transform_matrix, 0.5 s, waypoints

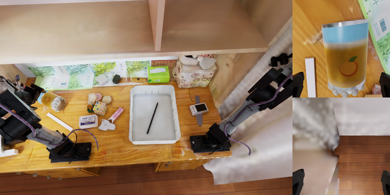R 270 -636 309, 47 -3 -88, -1 -100 3, 90. L 256 525 114, 41 -7 -91, 78 -48 39, 90. Camera -202 -12 858, 50 -3 -86, -6 -100 0
right matrix: 0.883 -0.009 0.469 0.270 0.006 -1.000 -0.030 -0.636 0.469 0.029 -0.883 0.309; gripper: 0.090
left matrix: 0.465 0.785 0.409 0.256 0.874 -0.482 -0.070 0.525 0.142 0.390 -0.910 0.114; gripper: 0.090

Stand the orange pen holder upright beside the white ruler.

left matrix: 0.508 0.833 0.219 0.292 0.855 -0.458 -0.242 0.499 -0.102 0.310 -0.945 0.037
